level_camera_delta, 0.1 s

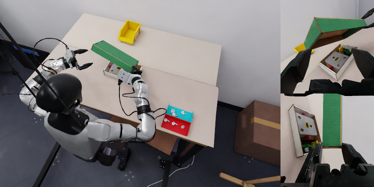R -46 746 578, -24 34 91, 45 -79 42, 36. L -280 723 648, 91 4 41, 38 27 -88, 77. Camera 937, 0 86 50, 100 0 0

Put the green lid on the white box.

R511533511522503469483 L500541485477492510501
